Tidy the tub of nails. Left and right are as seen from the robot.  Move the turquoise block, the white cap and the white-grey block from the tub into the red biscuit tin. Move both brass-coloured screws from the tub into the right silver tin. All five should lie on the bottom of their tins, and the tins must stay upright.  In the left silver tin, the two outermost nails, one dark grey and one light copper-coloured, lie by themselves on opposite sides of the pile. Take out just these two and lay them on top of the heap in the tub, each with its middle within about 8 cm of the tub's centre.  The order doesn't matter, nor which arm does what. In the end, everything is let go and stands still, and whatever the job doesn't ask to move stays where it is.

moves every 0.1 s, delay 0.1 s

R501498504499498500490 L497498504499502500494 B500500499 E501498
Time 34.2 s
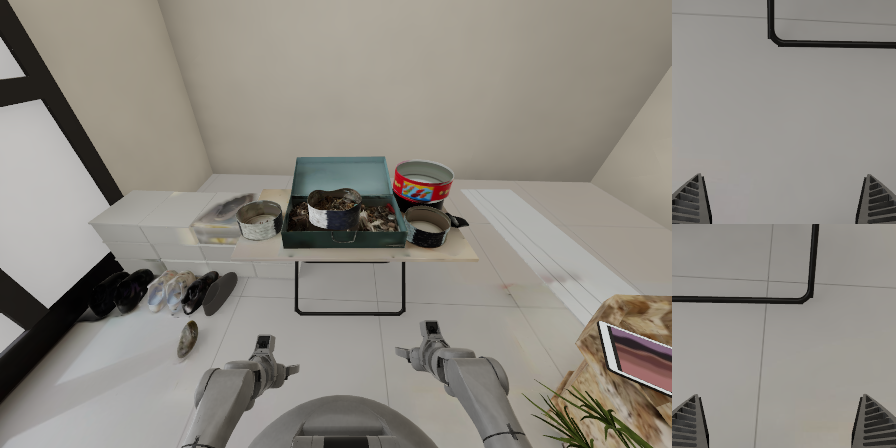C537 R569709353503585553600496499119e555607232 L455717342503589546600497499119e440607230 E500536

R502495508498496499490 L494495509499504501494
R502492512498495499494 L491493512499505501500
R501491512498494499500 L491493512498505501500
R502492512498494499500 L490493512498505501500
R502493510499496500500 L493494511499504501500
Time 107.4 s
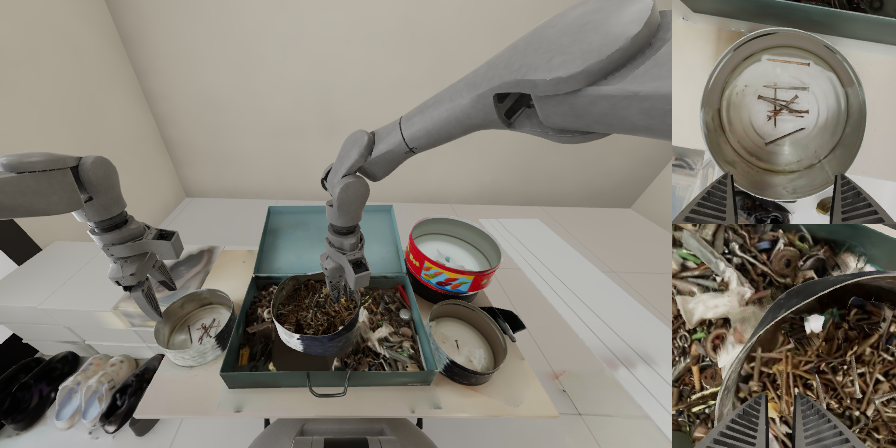C537 R504644352500600500407500462020e565515320 L393633344500600499517499401077e379514267 E500536

R500501502
R500501503
R500501503
R500501503
R500500503
R501500502
R501500502
R500500502
R500500503
R501500503
R501500503
R500500503
R501501503
R502503503
R502504503
R502503503
R501503503
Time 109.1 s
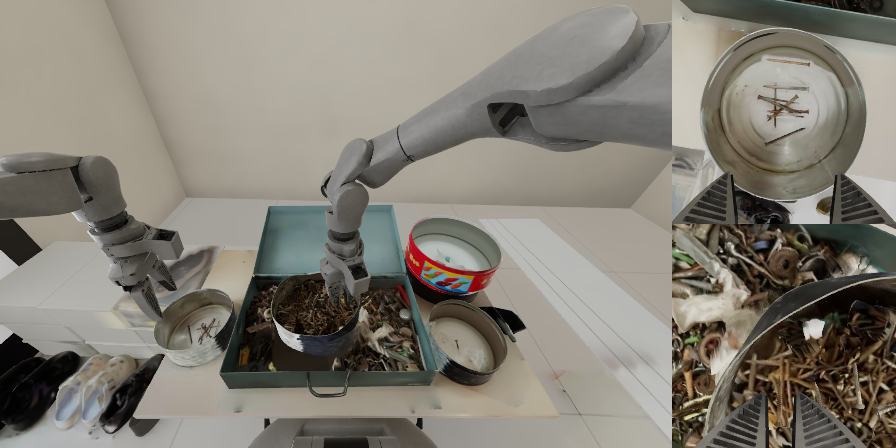C537 R504645352500600500407500462020e564517321 L393633344500600499517499401077e379514267 E500536

R501503504
R500503504
R500503503
R500503502
R501503503
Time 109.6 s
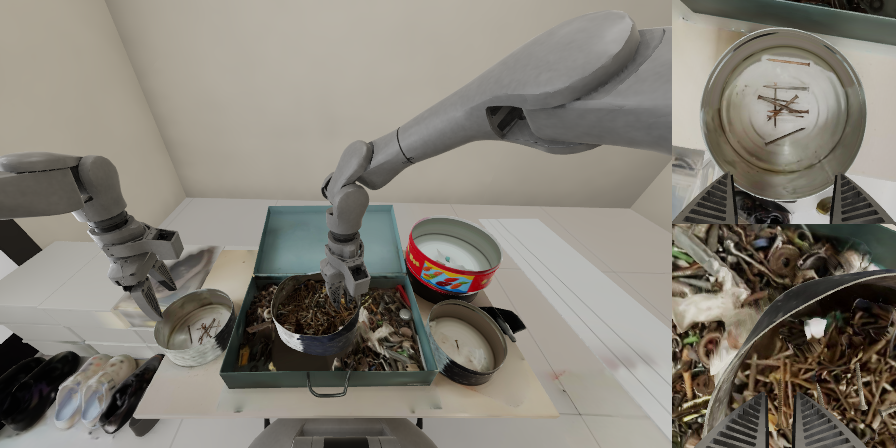C537 R504646352500600500407500462020e564517321 L393633344500600499517499401077e379514267 E500536

R501503503
R500503503
R500503502
R500503503
R501503503
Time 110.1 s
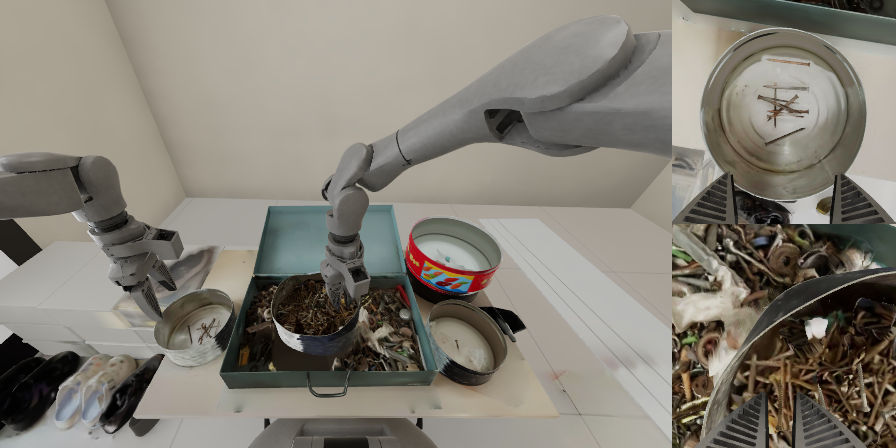C537 R504647352500600500407500462020e564518321 L393633344500600499517499401077e379514267 E500536

R500503502
R500502502500499500495
R500501502500499500495
R501501503500500500492
R501501502501500500494
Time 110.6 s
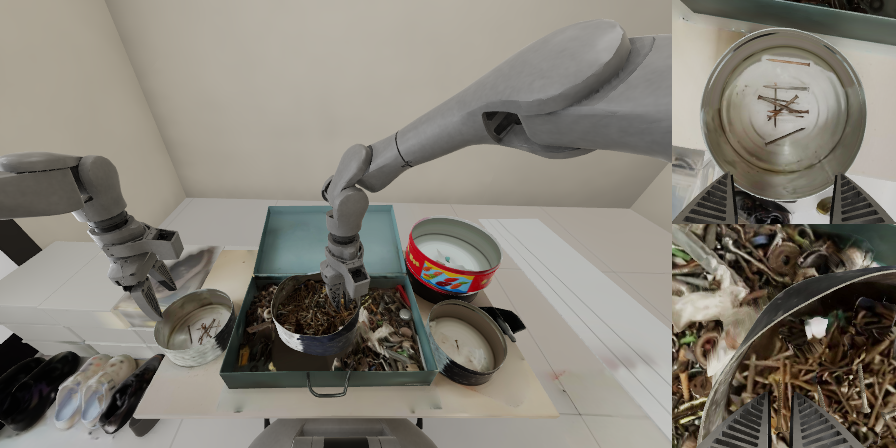C537 R504648353500600500407500462015e564519321 L393633344500600499517499401077e379514267 E500536

R501501502501500500495
R501500501500500500495
R501500501500499500495
R501501502500499500495
R501501501500500500495
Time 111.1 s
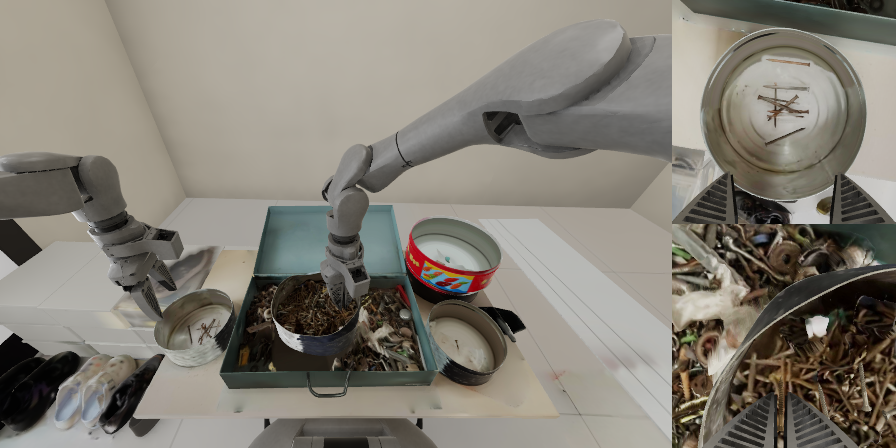C537 R504648353500600500408500462006e564519321 L393633344500600499517500401077e379514267 E500536

R501500501500500500495
R501500501501500500506
hold
hold
hold
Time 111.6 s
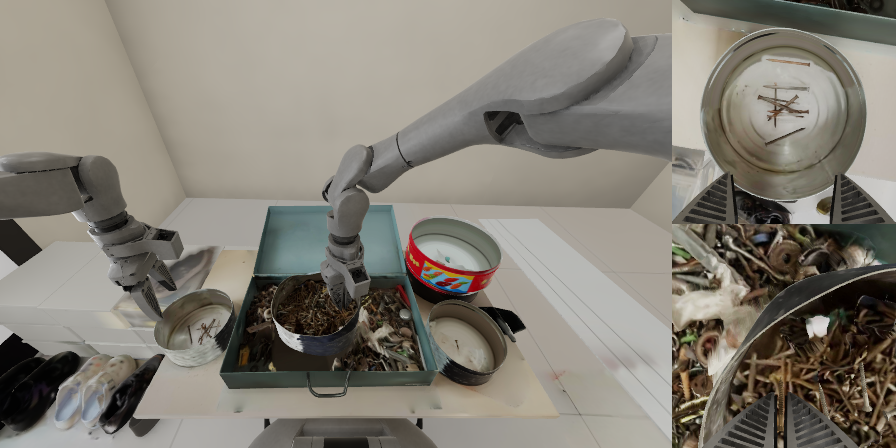C537 R504648353500600500407500462006e565516320 L393633344500600499517500401077e379514268 E500536

hold
R501476502e502486498
R500431502e506458492
R497415503e507449489
R499447506e503468492
R501483505
